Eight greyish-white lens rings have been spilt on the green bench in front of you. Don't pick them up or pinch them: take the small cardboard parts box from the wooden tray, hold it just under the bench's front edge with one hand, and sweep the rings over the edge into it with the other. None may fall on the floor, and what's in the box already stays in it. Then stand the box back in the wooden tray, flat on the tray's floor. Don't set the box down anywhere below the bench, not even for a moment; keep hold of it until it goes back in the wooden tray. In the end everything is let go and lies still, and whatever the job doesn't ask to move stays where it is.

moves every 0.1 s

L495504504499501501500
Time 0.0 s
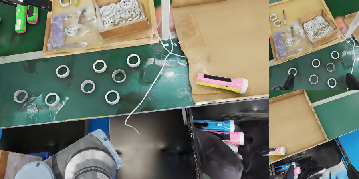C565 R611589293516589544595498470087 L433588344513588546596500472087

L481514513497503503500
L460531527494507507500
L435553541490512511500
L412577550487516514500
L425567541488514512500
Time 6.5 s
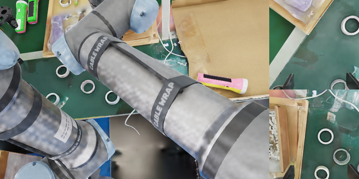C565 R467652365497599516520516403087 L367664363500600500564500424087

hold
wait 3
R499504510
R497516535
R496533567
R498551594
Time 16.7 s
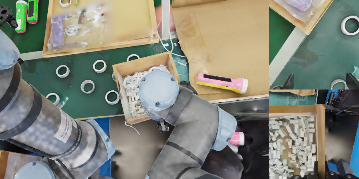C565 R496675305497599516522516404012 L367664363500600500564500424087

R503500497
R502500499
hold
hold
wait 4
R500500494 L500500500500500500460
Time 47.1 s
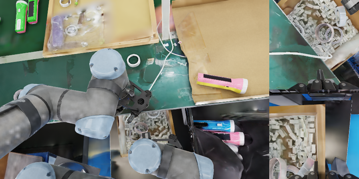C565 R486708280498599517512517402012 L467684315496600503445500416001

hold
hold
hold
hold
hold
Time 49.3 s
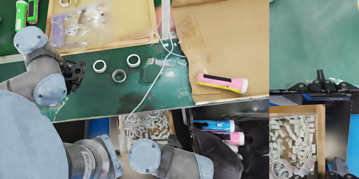C565 R486708280498599517512517402012 L417684335495600501477500403001

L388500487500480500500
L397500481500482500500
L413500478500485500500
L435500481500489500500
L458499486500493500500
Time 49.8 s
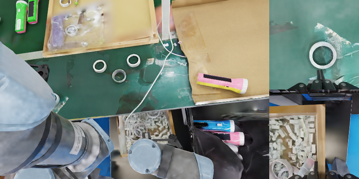C565 R486708280498599517512517402012 L385684330495600500497500400001

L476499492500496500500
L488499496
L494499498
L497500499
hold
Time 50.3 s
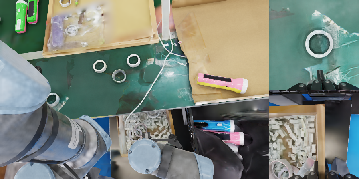C565 R486708280498599517512517402012 L381684329495600500499500400001

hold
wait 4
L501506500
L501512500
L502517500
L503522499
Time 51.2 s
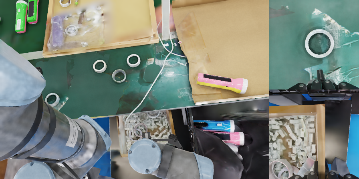C565 R486708280498599517512517402012 L381685329495600500500500400001

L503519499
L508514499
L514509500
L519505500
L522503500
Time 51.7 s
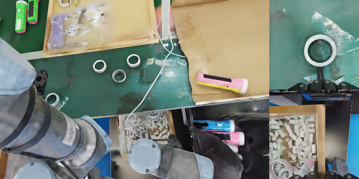C565 R486708280498599517512517402012 L383690329495600500499500400001

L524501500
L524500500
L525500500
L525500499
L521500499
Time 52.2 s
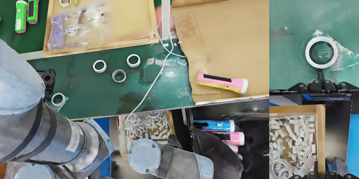C565 R486708280498599517512517402012 L391690329495600500499500400001

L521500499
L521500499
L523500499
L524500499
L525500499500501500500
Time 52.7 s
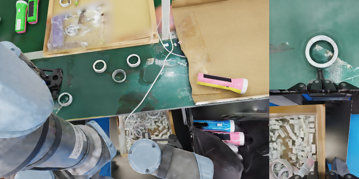C565 R486708280498599517512517402012 L397690329495600500499500400001

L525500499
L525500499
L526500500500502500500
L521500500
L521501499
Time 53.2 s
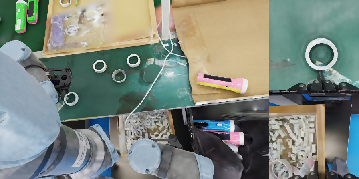C565 R486708280498599517512517402012 L404690329495600500498500400001

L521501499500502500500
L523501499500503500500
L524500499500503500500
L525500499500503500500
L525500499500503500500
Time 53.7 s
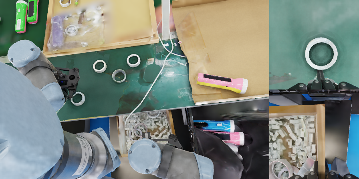C565 R486708280498599517512517402012 L411690329495600500495500400001

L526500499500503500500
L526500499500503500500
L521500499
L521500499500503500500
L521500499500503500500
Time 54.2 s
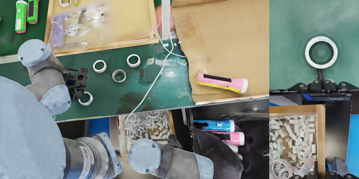C565 R486708280498599517512517402012 L418690329495600500492500400001

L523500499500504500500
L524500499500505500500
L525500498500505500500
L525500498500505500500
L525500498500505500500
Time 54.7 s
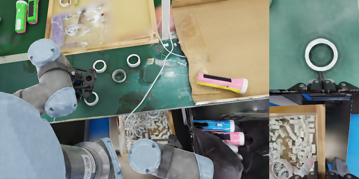C565 R486708280498599517512517402012 L425690329496600501488500401001

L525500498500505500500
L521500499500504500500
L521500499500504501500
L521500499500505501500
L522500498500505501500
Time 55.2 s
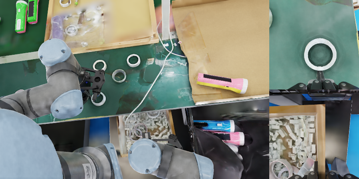C565 R486708280498599517512517402012 L432690328495600501483500401001

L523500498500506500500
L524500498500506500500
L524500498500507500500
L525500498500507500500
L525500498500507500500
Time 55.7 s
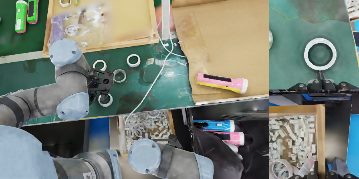C565 R486708280498599517512517402012 L439690328495600501476500403001

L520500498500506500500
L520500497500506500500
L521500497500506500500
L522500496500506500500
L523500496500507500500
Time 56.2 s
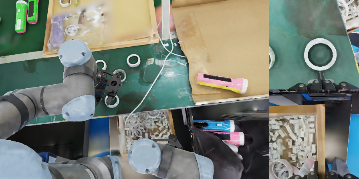C565 R486708280498599517512517402012 L445690327495600501470500405001

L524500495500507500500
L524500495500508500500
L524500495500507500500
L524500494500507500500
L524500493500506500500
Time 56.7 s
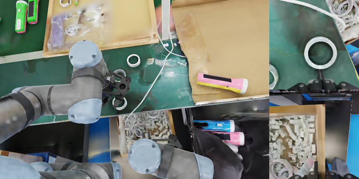C565 R486708280498599517512517402012 L451690326496600501464500407001

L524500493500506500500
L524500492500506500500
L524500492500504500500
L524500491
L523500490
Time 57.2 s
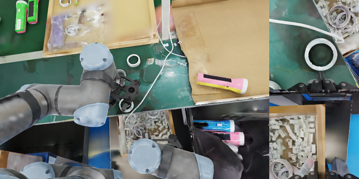C565 R486708280498599517512517402012 L459690323496600502458500409001

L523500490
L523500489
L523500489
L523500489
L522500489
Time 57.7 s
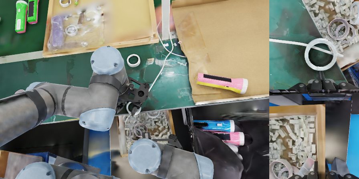C565 R486708280498599517512517402012 L466690320496600502458500409001

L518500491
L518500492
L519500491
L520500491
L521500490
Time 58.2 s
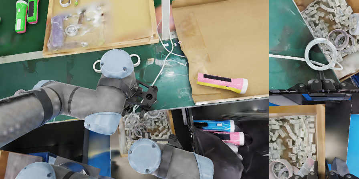C565 R486708280498599517512517402012 L472690317496600502458500409001

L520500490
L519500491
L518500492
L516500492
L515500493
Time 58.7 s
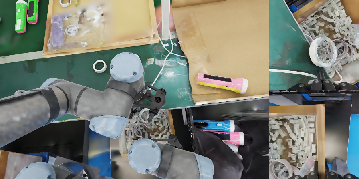C565 R486708280498599517512517402012 L478690315496600502458500409001

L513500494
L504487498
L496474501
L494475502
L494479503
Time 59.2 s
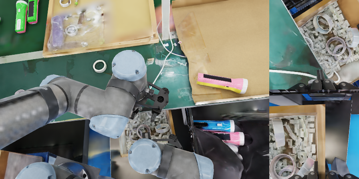C565 R486708280498599517512517402012 L479686314496600501458500409001

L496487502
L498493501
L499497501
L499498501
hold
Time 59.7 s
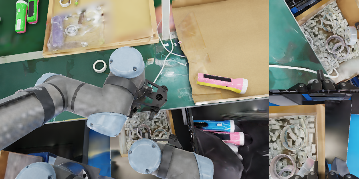C565 R486708280498599517512517402012 L478684314496600502458500409001

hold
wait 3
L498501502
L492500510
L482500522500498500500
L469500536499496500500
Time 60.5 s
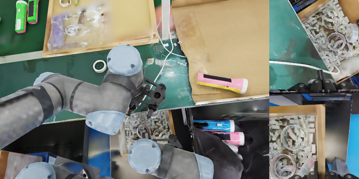C565 R486708280498599517512517402012 L476683317496600502458500409001

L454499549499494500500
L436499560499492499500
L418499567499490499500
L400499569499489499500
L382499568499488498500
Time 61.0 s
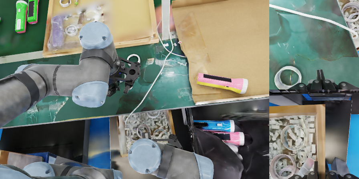C565 R486708280498599517512517402012 L456683335496600500466499406001

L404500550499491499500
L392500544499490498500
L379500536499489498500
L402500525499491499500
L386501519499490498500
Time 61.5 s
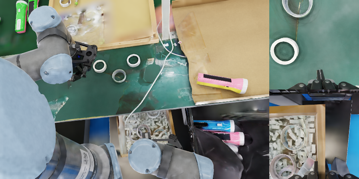C565 R486708280498599517512517402012 L423683349497600499477499403001

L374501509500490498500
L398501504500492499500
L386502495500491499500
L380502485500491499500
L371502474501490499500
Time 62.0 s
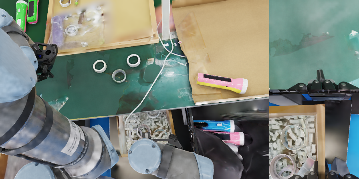C565 R486708280498599517512517402012 L389683350498600499486499401001

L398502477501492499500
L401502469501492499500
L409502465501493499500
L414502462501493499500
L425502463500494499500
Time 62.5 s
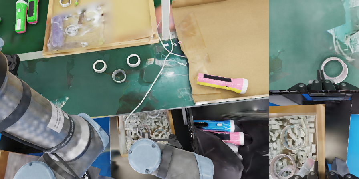C565 R486708280498599517512517402012 L359683341499600500494500400001

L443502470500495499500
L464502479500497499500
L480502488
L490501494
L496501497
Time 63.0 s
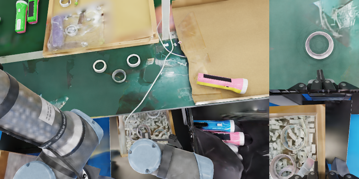C565 R486708280498599517512517402012 L347683334500600500497500400001

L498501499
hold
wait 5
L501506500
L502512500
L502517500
